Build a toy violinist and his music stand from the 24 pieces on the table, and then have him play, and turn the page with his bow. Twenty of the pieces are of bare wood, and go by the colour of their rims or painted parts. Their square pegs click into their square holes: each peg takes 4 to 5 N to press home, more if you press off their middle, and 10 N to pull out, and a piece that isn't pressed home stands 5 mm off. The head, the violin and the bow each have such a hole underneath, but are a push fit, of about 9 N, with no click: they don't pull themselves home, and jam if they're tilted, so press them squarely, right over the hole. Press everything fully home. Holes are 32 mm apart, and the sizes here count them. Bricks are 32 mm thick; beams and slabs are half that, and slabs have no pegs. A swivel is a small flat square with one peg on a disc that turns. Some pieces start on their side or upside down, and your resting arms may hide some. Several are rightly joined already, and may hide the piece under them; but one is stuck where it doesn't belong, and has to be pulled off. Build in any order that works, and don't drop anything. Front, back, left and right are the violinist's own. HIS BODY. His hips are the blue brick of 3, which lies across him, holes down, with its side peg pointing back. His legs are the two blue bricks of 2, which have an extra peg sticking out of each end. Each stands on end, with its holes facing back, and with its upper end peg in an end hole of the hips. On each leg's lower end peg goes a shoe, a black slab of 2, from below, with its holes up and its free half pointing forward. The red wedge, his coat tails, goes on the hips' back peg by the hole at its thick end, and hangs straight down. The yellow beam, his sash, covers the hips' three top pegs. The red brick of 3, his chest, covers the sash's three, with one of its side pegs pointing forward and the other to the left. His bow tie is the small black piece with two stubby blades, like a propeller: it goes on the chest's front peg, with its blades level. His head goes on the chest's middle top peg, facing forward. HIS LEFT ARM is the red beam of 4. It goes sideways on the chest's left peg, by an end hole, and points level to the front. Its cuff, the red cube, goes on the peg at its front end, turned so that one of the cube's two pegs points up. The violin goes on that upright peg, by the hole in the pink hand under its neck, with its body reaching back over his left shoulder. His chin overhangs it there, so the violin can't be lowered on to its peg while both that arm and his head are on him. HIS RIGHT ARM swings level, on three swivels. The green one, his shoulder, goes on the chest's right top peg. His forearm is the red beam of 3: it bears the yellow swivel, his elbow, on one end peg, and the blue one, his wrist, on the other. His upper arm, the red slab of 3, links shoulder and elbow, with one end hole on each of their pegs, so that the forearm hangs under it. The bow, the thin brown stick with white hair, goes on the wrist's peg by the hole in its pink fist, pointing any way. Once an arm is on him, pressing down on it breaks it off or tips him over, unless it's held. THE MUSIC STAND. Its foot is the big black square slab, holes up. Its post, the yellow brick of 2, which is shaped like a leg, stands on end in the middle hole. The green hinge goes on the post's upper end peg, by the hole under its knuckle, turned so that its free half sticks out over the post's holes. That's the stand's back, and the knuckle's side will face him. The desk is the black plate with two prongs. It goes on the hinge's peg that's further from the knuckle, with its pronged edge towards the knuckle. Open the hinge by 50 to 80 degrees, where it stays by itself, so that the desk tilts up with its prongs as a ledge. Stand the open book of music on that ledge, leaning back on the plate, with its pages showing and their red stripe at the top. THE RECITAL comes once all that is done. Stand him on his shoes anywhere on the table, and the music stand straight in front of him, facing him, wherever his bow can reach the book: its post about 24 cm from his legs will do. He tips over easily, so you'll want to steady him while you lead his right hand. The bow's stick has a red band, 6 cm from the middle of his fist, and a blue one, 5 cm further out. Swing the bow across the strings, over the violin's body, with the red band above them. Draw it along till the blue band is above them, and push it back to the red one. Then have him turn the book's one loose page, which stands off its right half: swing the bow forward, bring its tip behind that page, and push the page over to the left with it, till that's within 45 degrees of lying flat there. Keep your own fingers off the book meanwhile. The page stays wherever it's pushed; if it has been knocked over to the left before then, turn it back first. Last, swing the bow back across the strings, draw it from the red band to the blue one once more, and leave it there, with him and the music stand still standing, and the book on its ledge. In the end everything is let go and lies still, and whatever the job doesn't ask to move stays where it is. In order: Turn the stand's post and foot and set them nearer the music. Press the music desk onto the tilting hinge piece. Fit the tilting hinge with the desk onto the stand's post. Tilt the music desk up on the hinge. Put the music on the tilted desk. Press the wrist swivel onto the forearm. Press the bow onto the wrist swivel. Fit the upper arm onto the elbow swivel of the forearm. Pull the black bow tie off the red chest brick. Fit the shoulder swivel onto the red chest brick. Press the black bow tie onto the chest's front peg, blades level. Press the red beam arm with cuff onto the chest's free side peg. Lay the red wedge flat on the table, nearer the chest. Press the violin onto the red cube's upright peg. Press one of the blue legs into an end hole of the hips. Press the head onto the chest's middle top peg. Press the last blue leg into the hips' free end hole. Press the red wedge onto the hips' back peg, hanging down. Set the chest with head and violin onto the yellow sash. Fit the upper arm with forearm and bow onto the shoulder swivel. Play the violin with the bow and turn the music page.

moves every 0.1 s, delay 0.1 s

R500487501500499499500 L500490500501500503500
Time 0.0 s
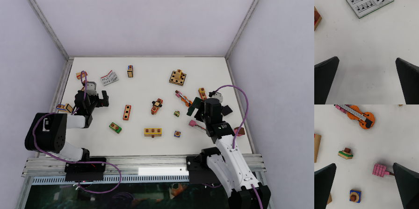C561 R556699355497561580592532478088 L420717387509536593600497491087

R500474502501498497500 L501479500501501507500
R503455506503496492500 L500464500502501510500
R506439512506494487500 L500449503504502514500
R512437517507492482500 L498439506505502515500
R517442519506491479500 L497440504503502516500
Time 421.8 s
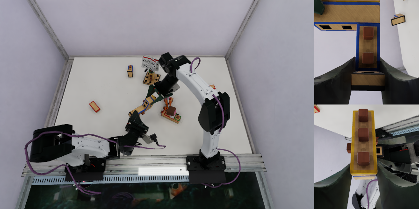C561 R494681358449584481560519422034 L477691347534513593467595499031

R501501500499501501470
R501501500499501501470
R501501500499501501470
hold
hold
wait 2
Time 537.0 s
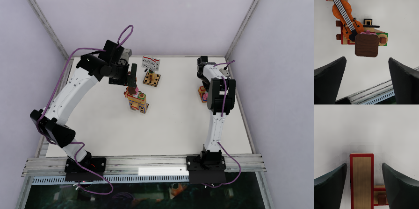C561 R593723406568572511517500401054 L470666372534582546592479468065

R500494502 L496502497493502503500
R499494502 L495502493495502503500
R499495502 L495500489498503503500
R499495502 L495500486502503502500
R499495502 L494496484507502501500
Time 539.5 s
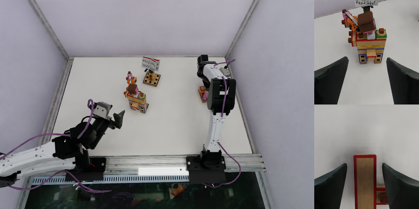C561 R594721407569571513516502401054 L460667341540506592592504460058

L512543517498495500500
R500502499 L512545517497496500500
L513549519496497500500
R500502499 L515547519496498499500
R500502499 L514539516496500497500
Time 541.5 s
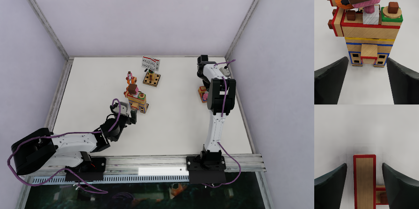C561 R594721407569571513516502401054 L470696357532509594595501467058

L497517498497501503500
L497517498497501503500
L498516497497501503500
L499511498
L500504499
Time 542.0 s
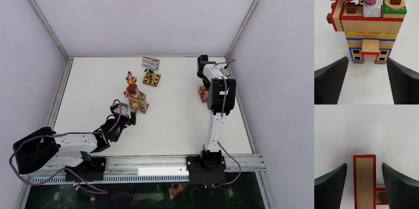C561 R594721407569571513516502401054 L469700357533511594594503467058

hold
hold
hold
R496500499 L500502502
R493499499 L501503504
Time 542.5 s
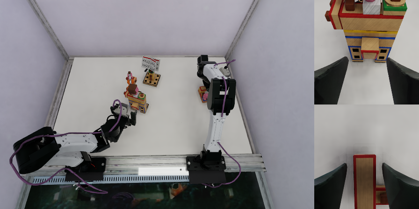C561 R594721407569571513516502401054 L469700357533512594594502466058

R493499499 L502504505
R494499500 L503503506501501499500
R496499501 L504501506
R498499501 L505499506503501498500
R498499501 L505499506503501498500
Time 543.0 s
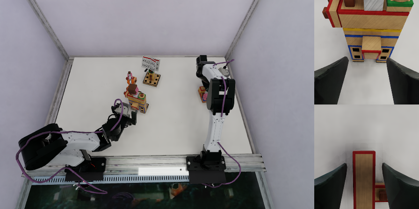C561 R592721406569571512517500402054 L470703359533513594594502467058

R498499501 L505499506503501498500
R498499502 L504498506503501498500
R499499502 L504497506503501498500
L505497506503501499500
L505498507
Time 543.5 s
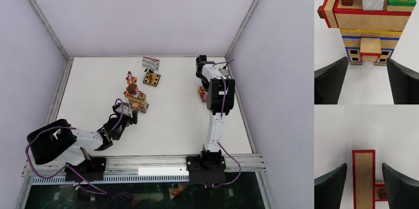C561 R592721406569572512517501401054 L471705361534511594594501466058

L505498507
L505497508
L506495508
L507494509503501499500
R500499502 L508494509503501499500
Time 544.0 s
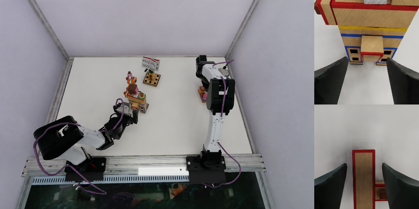C561 R592721406569572512516501401054 L471708362533512593594501466058

L510492510503501499500
L511491511504501499500
L511490512504501498500
L511490512504501498500
L510490512504501498500
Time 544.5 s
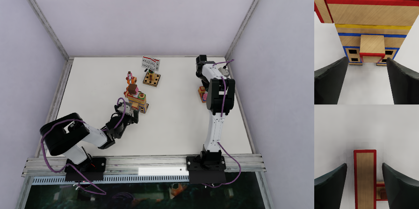C561 R592721406569571513516502401054 L471710364534513593594501466058

L510488510504501498500
L509487508504501498500
L508486506504500499500
L508487506504500499500
L508487506504500499500
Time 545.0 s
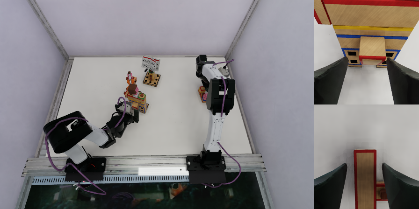C561 R592721406569571513516502401054 L472711365534513593594501465058

L507487506504500499500
L506489505503500499500
L503494503
L501498501
hold
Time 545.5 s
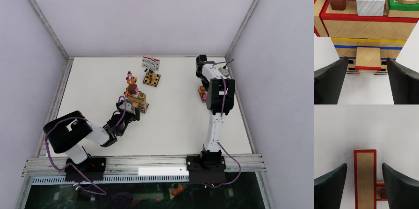C561 R592721406569571513516502401054 L474708367535509593594501465058

hold
hold
R503501499500500500493 L501500499500500501460
R506501498500500500493 L502500498500501501460
R506501498500500500460 L502500499500501501460
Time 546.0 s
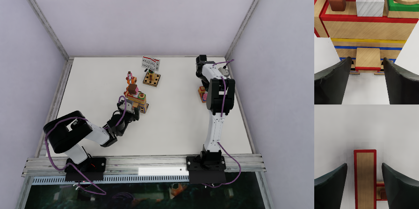C561 R592721406569571513516502401050 L474708367535509593594501465040

R505502497499500500460 L501500499500500501470
R503502497499500500462 L501500499500500500470
R503502497499500500470 L501500499500500500470
R503502497499500500470
R503502497499500500470
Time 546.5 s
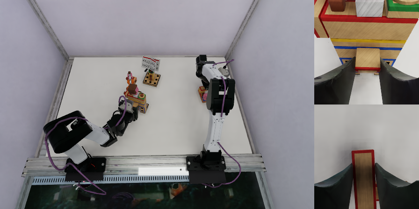C561 R592721407569571513517502401032 L474708367535509593594501465031

R503502497
R503502497
R503502497
R503502497
R503502497
R502501497
R502497497
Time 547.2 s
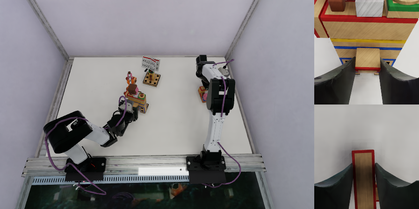C561 R592721407569571513517501402032 L474708367534509594594501466031

R501492497
R500485498
R499479498
R497470499
R497462501
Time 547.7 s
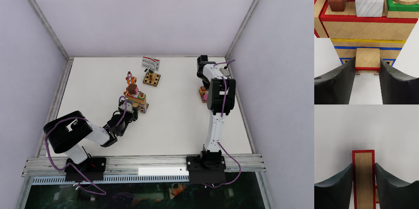C561 R593721405569572511516500401031 L474708367534509594594501466031

R496452504503493500490
R494446506504488500490
R490446504503480500490
R486449502503475500490
R482459501502471500490
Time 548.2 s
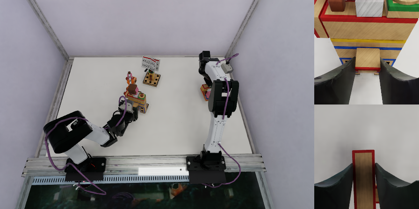C561 R593711404568572516526498403031 L474708367534509594594501466031

R478466503502469500490
R474470506503468500490
R473472508503467500490
R468472508504466500490
R465471509505466501490
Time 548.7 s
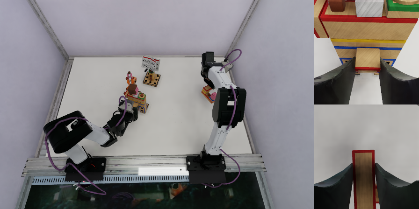C561 R589704399559574533554494416031 L474708367534509594594501466031

R463472507506466501490
R462472507507466501490
R460474505507466501490
R458474505507466501490
R455474504507466502490
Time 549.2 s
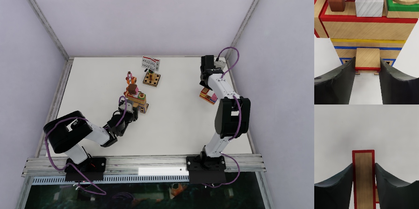C561 R580701396543575550580494441031 L474708367534509593594501465031

R453474503507466502490
R452474501507466502490
R450474500507466502490
R449474499507466503490
R447474498507467503490
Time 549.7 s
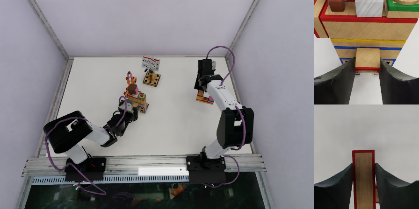C561 R567698392521576561596495473031 L474708367534509593594501465031

R445474496507467503490
R444474494507467503490
R442475491506466503490
R442475489505466504490
R442476487505467504490
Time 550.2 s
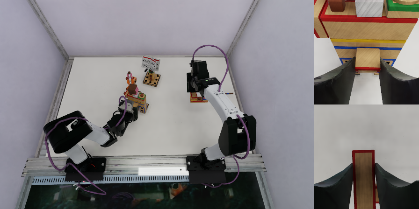C561 R551694387497576565600497508031 L474708367534509593594501465031

R441477485504468504490
R453479489504475504490
R453478488504476504490
R452475489505475504490
R457473492506478505490
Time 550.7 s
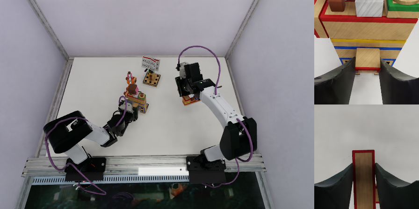C561 R536693381478577560593498537031 L474708367534509593594501465031

R450469491506476506490
R448465492507476506490
R452464494507478506490
R447466492507476507490
R447470490505476507490
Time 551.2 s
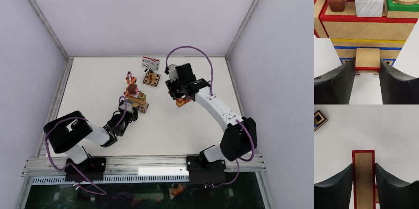C561 R523689376463576553582499558031 L474708367534509593594501465031

R451473491504478506490
R446473491504476506490
R444474490504475506490
R449476491504477506490
R448476491503477506490
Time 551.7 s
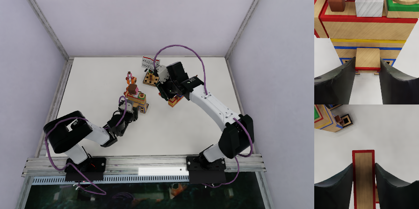C561 R509686372451575544566500575031 L474708367534509593594501465031

R452477492503479506490
R454477494503480507490
R458478493503482507490
R463480494503484507490
R466480496503486507490
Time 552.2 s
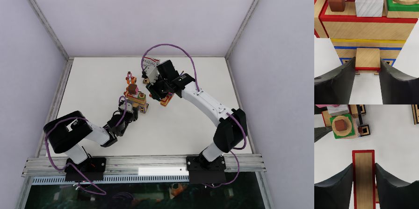C561 R498684369443575533551501586031 L474708367534509593594501465031

R469480498503487507490
R470481498503488506490
R471481498503489506490
R471481497503489506490
R471481497503489507490
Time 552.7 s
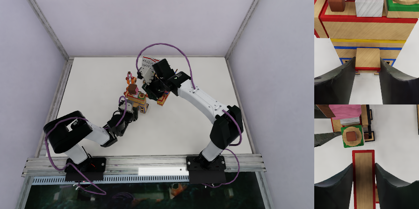C561 R493684369440575529544501590031 L474708367534509593594501465031

R475481498503491507490
R478481498503492507490
R479480498503493507490
R479480498502493507490
R479480498502494507490
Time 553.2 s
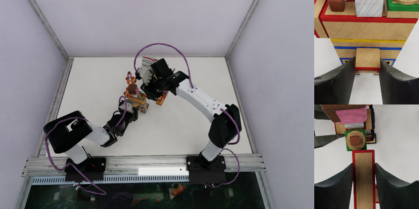C561 R492685369440575527541501591031 L474708367534509593594501465031

R479480498502494507490
R480482498503494507490
R485486499503496506490
R491491501502497504490
R492493502502498504490
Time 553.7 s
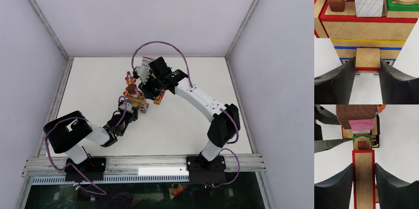C561 R489682368437574524538502592031 L474707367533509594594501467031

R492493502502498504490
R495496502502499502490
R503503502
R508506502499503497490
R508506502499503497490
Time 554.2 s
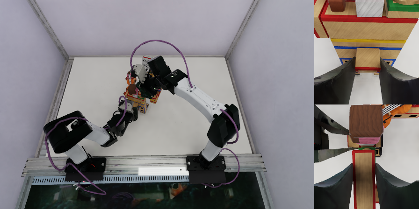C561 R484678368431569523534502594031 L474708367534509594594501466031

R508506502499503497490
R507506501499502497490
R506506500499502497490
R506506500499502497490
R505505499499501498490
R504504499
R503504498
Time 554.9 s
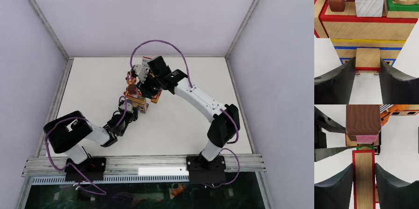C561 R485679368433570525535501594031 L474708367534509594594501466031

R502503499
R502503499
hold
hold
hold
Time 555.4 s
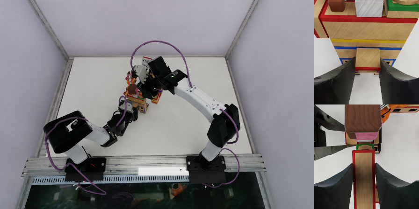C561 R486680368433571524536502593031 L474708367534509594594502466031

hold
R499498500
hold
R499499500
R498500501501500502490
R497500502501501503490
R496499503502501504490
R495495504503501505490
R495495503503501505490
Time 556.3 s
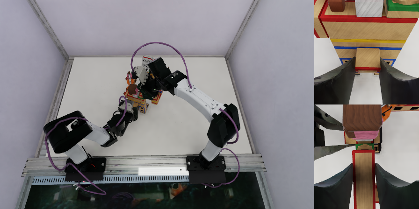C561 R486682368433570524535501594031 L474708367534509594594502466031

R496495502502502505490
R496495501501502505490
R497496500500502504490
R497496500500502504490
R498496499499501503490
